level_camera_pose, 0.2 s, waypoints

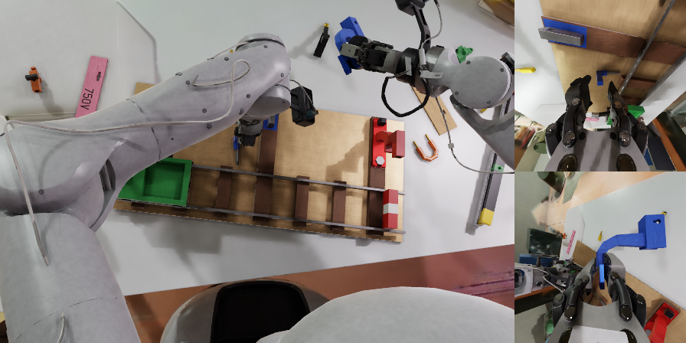R 259 674 402, -69 53 49, 71 63 32, 13. L 81 788 273, 0 100 1, 8 1 -100, 28. Camera 868, 13 96 24, 99 -14 0
R565669351431553549571563532013 L520697318500600501508501400028

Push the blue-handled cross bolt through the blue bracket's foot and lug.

R565669351431553549571563532000 L520701318500600508506508401028
